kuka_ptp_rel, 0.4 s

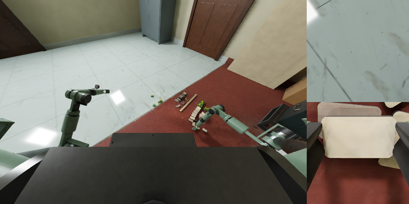R joints 110 -59 -114 -72 46 79 -15, 454 -465 33, -1 0 -100, 61 -79 0, 46. L joints 69 91 -90 -111 4 83 -16, 675 456 367, 74 1 -67, -2 -100 -3, 75. Torso joints 69. Base. Camera 104 2 941, 61 0 -79, 0 -100 1

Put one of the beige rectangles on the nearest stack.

R: PTP_REL {A1 1.10, A2 -2.09, A3 4.14, A4 1.33, A5 -2.47, A6 2.81, A7 13.21}
R: GRIP(39.6)
